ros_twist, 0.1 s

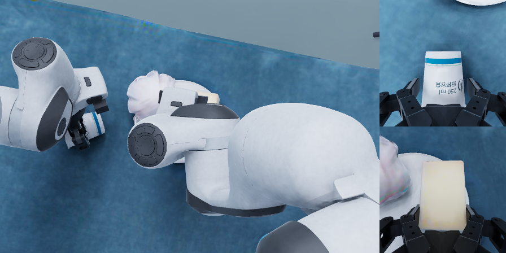R 512 31 45, 47 -16 -87, -4 -99 16, 63. L 465 290 37, 0 1 -100, -85 -53 0, 74. Camera 141 -24 1003, 36 7 -93, 18 -98 0

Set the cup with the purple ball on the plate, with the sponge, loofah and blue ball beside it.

right_twist: {linear: {x: -0.021, y: -0.007, z: 0.076}, angular: {x: 0.40, y: 0.26, z: -0.37}}
right_gripper: {position: 0.023}
left_twist: {linear: {x: 0.000, y: 0.000, z: 0.000}, angular: {x: -0.09, y: 0.00, z: 0.00}}
left_gripper: {position: 0.085}
